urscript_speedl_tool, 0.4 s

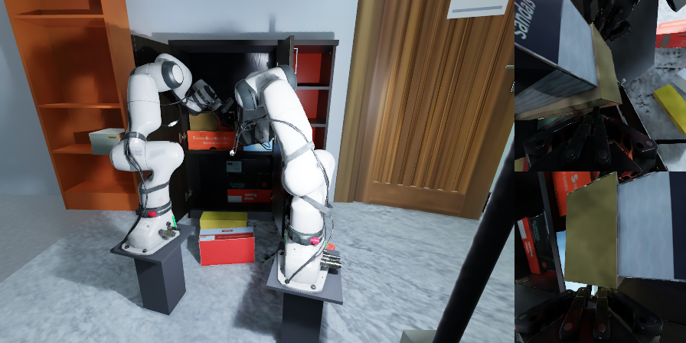R 32 246 1489, 4 39 92, 12 -92 38, 15. L -142 244 1547, 61 77 20, -37 49 -79, 1. Camera 921, 0 33 94, 100 -1 0

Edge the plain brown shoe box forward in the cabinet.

speedl(in_tool([0.020, -0.019, -0.033, -0.01, 0.06, 0.02]), a=5) # right
rq_move(211) # right
speedl(in_tool([-0.005, 0.037, -0.026, -0.12, 0.05, -0.01]), a=5) # left
rq_move(255) # left
